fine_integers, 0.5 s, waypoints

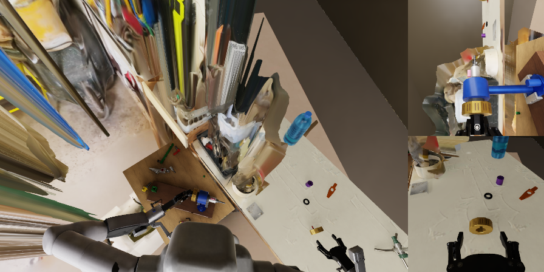R 150 -529 77, 80 31 -52, 35 -94 -1, 70. L 318 87 99, 58 -81 -1, -1 0 -100, 24. Camera 37 12 1202, 47 2 -88, 5 -100 1
14953,-52939,7666,-25445,-4594,-14351,6997,31786,8678,9939,-6054,18713,-18589,2403

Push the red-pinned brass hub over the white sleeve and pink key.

15540,-52959,6490,-25448,-4546,-14457,7034,31788,8682,9932,-6054,18702,-18606,0
